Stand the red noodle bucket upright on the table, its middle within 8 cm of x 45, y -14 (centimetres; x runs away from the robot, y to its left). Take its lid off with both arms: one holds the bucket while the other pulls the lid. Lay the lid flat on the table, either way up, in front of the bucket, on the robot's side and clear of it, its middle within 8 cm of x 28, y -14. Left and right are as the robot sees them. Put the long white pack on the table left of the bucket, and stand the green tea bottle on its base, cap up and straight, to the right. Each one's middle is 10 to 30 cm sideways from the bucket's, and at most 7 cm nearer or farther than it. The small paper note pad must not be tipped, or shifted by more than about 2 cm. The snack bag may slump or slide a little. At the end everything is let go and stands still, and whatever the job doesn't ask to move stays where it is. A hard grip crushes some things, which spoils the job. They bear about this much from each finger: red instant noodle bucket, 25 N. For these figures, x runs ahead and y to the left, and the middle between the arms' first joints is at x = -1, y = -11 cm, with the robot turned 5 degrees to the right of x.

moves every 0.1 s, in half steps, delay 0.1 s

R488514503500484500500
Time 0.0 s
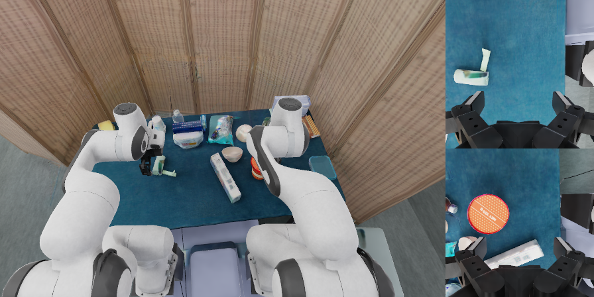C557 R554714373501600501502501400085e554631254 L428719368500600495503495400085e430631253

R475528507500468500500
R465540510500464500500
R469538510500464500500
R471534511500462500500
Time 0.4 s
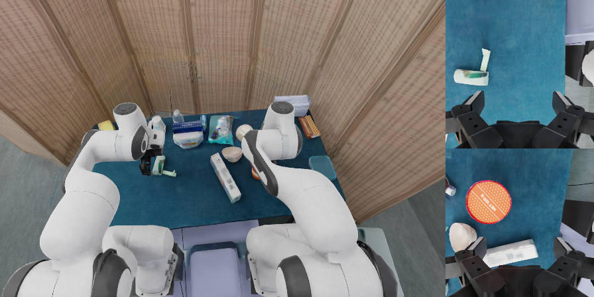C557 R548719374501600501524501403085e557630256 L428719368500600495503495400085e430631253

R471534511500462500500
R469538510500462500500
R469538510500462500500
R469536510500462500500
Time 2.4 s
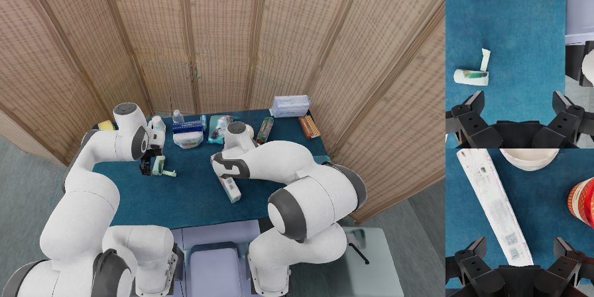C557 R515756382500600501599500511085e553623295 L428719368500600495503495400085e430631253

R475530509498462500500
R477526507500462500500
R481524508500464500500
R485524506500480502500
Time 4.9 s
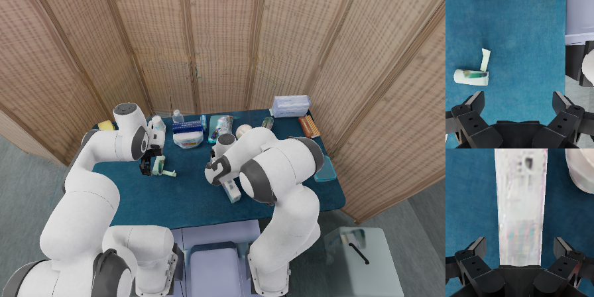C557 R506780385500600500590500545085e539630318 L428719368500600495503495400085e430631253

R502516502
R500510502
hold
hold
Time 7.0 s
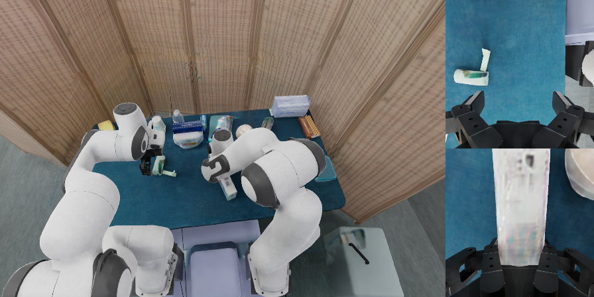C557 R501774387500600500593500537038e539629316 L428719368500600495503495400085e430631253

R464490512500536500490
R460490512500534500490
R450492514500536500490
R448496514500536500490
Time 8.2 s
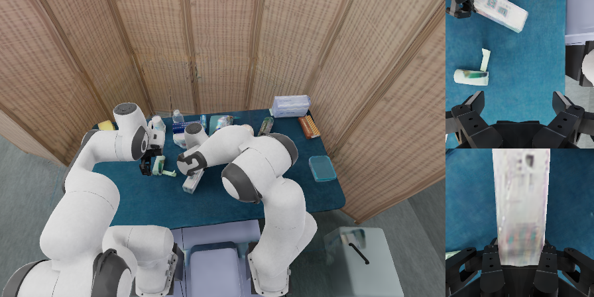C557 R472773394500600500591500458038e526636323 L428719368500600495503495400085e430631253

R464510512500530500490
R468512512500520500490
R477508507500512500490
R485508504
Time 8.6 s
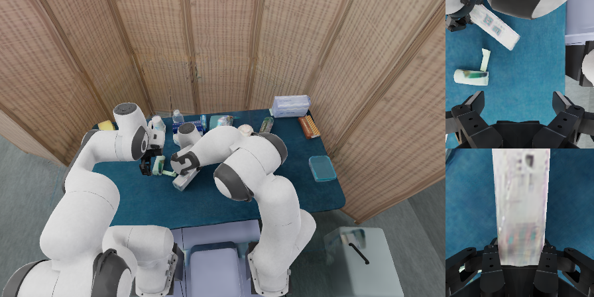C557 R465777396500600500581500441038e521639325 L428719368500600495503495400085e430631253

R492510503
R495514506
R493512505
R494506503
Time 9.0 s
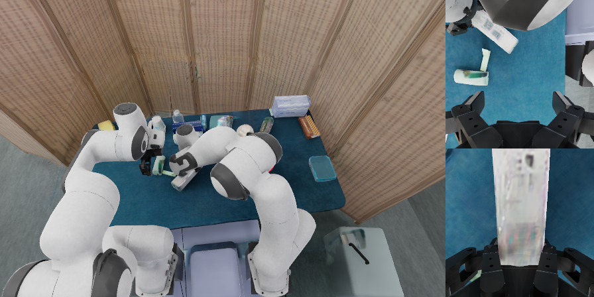C557 R464780397500600500580499440038e519642327 L428719368500600495503495400085e430631253

R492504501
R492508501
R494508503
R496502504
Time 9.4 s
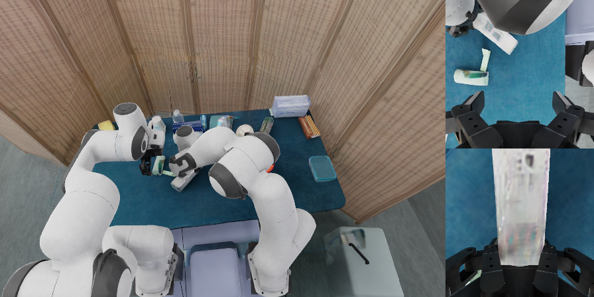C557 R463782397500600500580500440038e518643328 L428719368500600495503495400085e430631253

R498502502
R498502500
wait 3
R498502500500500500532
R498500500500500500532
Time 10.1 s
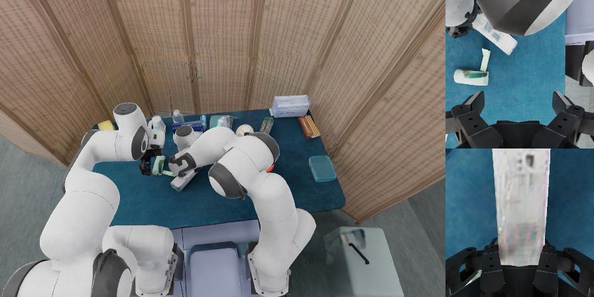C557 R462782397500600500580500440038e518643328 L428719368500600495503495400085e430631253

R500480500500500500532
R500456500500500500524
R518420500500500500515
R538406500500500498506
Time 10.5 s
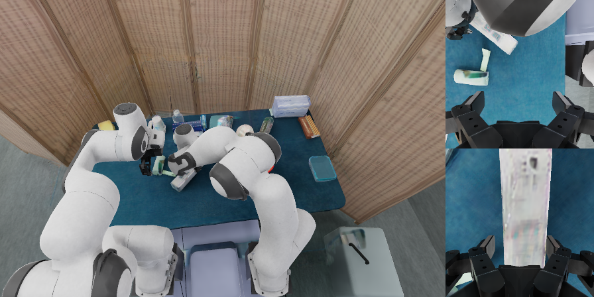C557 R462777397500600500580500440067e520641326 L428719368500600495503495400085e430631253

R560422503500494498500
R568446502500490498500
R570472502500490500500
R568476502500490500500
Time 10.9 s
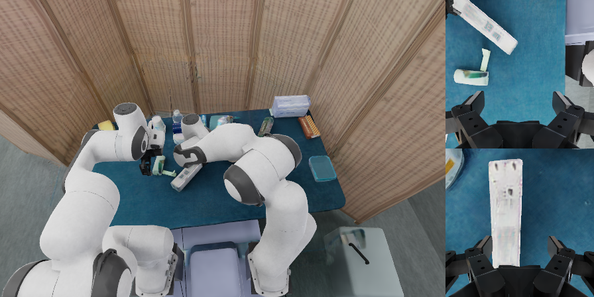C557 R473763398500600500582500443070e529633320 L428719368500600495503495400085e430631253

R566478502500490500500
R568482502500492500500
R570484500500492500500
R570482502500492500500
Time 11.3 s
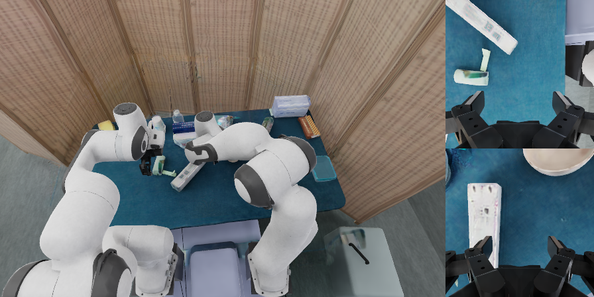C557 R487760399500600500586500449070e536630316 L428719368500600495503495400085e430631253

R568482502500492500500
R568482502500492500500
R570484500500492500500
R570482500500492500500
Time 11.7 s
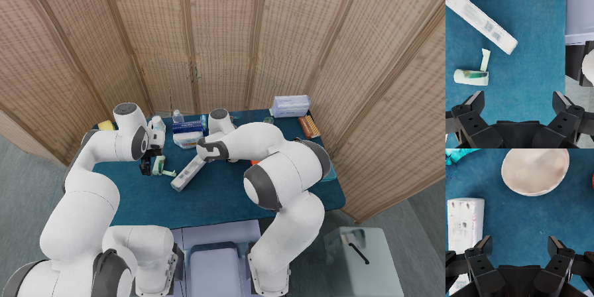C557 R500758400500600500588500453070e542628313 L428719368500600495503495400085e430631253

R568482500500490498500
R568482502500490498500
R568482502500492500500
R570484500500492500500
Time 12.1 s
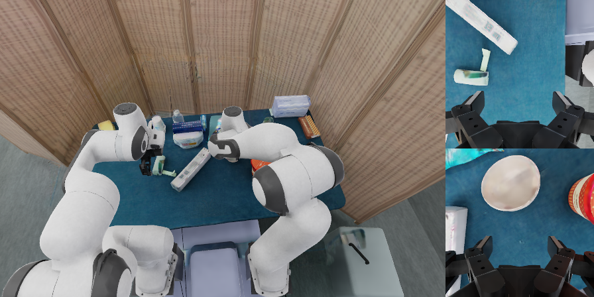C557 R514755401500600500591500459070e547626309 L428719368500600495503495400085e430631253

R568484500500492500500
R564484499500492500500
R540488499
R536490498500494500500
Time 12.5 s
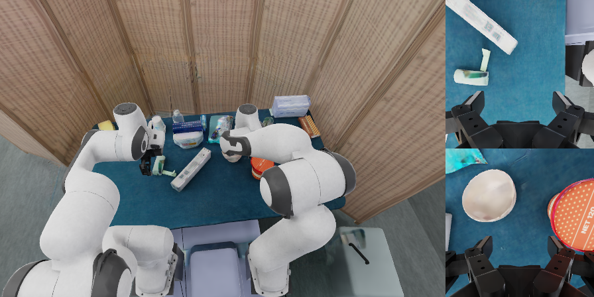C557 R528752402500600500593500463070e551625306 L428719368500600495503495400085e430631253

R534494498500492498500
R542492499500494500500
R530492497
R519498496498496500500
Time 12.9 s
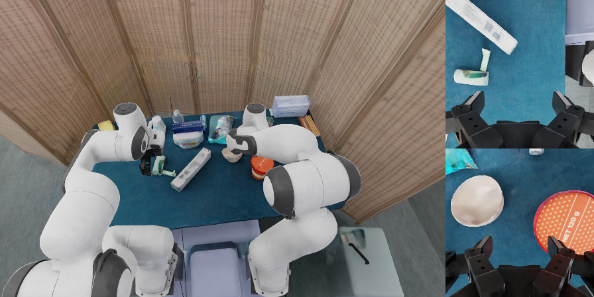C557 R535751403500600500594500467070e553625305 L428719368500600495503495400085e430631253

R517502496
R520504498
R518502500
R514502500
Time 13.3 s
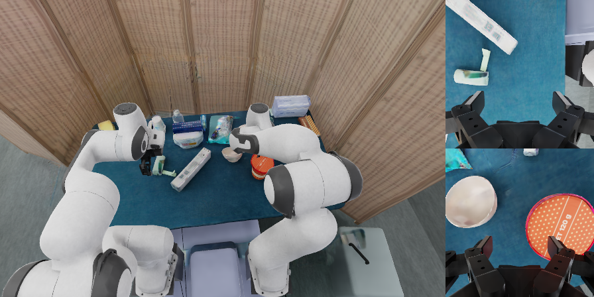C557 R538752403500600499595500468070e554625305 L428719368500600495503495400085e430631253

R514504500
R516504500
R512502499
R506498499
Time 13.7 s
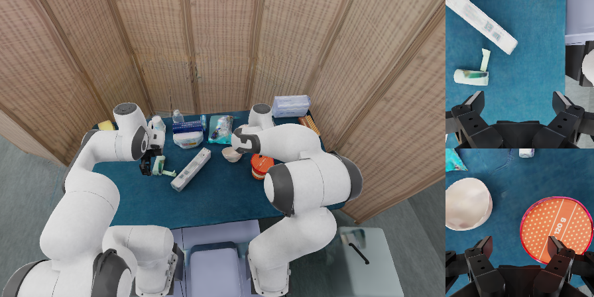C557 R541753403500600499595500468070e554625306 L428719368500600495503495400085e430631253

R502498498
R502496498
R502496498
R502496498
R500498498
hold
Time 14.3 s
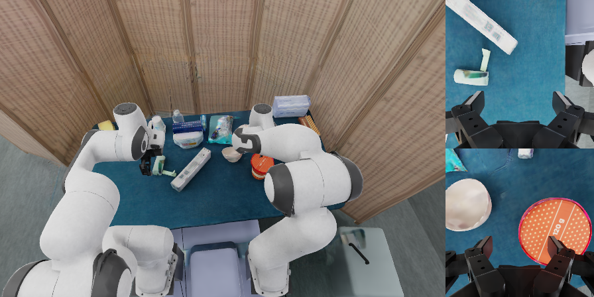C557 R541753403500600500595500468070e554625305 L428719368500600495503495400085e430631253

hold
hold
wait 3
R500512498500498500460
R498522498500498500460
